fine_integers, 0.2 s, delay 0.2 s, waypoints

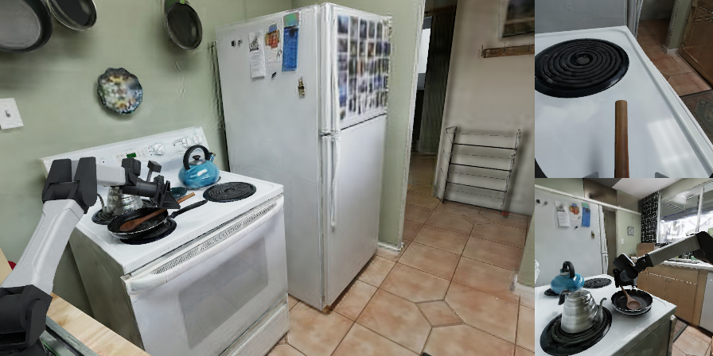R 574 262 57, 82 -39 -42, -41 -91 3, 55. Camera -77 -600 496, 78 52 -33, 53 -84 -7
57377,26194,5726,24069,-5008,15232,5479

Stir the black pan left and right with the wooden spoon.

57543,26331,5732,24164,-4949,15288,5505
